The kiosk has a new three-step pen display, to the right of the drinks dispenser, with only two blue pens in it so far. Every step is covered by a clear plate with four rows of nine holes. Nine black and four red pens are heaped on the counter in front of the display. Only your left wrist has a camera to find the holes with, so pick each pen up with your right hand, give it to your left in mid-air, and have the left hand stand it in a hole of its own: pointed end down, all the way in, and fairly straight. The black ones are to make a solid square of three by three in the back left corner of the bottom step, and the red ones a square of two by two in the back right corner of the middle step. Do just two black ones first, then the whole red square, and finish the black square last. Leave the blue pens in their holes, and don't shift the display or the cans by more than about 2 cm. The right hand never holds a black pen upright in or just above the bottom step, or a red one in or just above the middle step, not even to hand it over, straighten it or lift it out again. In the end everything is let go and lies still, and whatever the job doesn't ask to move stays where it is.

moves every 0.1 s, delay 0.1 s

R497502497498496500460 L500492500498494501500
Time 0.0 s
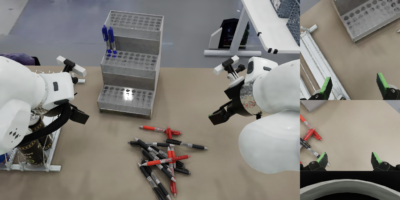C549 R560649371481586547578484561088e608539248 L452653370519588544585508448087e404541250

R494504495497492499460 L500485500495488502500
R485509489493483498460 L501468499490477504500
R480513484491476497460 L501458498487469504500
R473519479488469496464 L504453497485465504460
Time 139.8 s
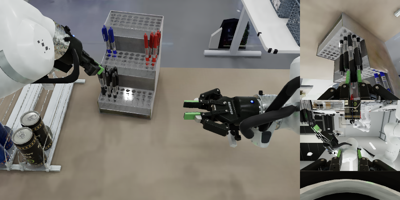C549 R528627353400499500500501400031e606542271 L470636397547580537441497580014e411543269

L500506499
L500506499
L500506498
L500506498
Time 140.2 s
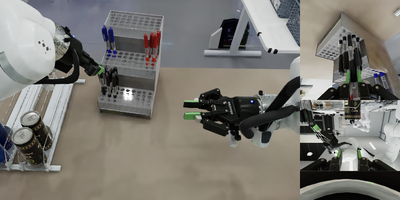C549 R528627353400499500500501400031e606542271 L471637397547580538441497580014e411543269

L499506498
L499506498
L499506498
L499506498
L499506498
L499506498
L499506498
L499506498499500501514
L499506498499500501507
L499504498499500501507
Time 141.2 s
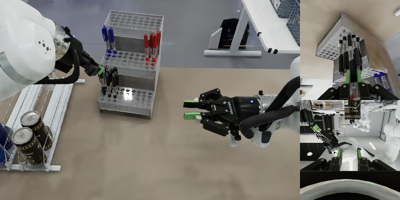C549 R528627353400499500500501400031e606542271 L471637397547580538441497580018e411543269

L499503499
L497500498
L497497497
L492486492499500500513
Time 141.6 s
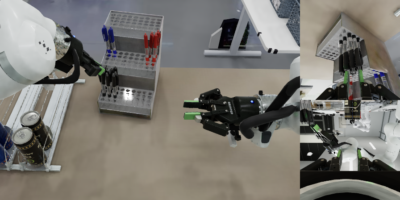C549 R528627353400499500500501400031e606542271 L471637397547580537441497580021e410543268

L488476488500500500513
L479468474500500501510
L474469465
L470469459
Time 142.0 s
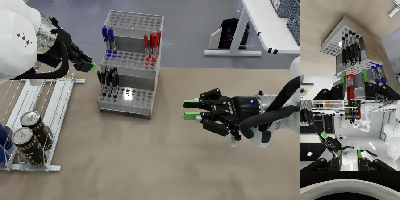C549 R528627353400499500500501400031e606542271 L465626391546580538441497580034e406542258

L469471459
L477480469
L486488479
L495497493
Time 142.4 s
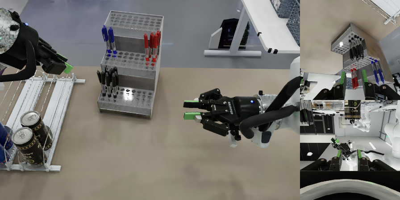C549 R528627353400499500500501400031e606542271 L454615376546580538441497580033e399542239

L497500498
L499501499
hold
hold
hold
